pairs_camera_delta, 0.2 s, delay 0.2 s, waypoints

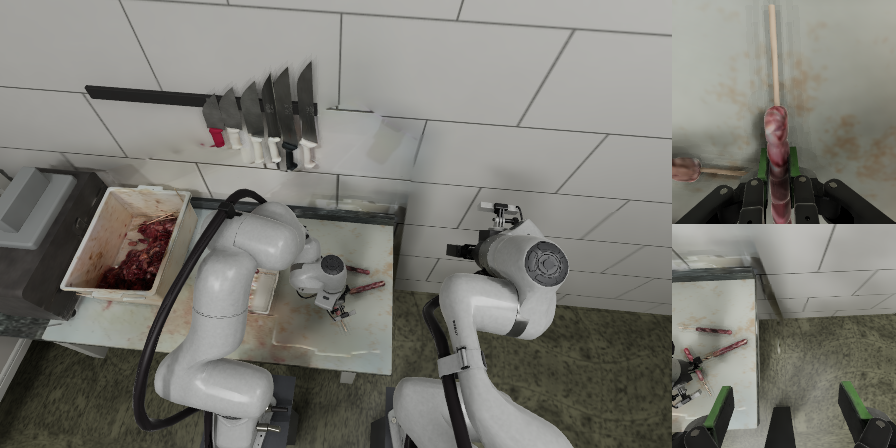R 340 68 902, 3 2 100, 100 9 -4, 91. L -12 298 1380, 0 51 86, -91 36 -21, 19. Camera 1356, 2 -52 -85

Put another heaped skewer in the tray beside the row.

R: grip=+1 | L: position x=-9 y=-22 z=-40 rotation rx=-0.1 ry=-0.5 rz=+1.2 grip=-19
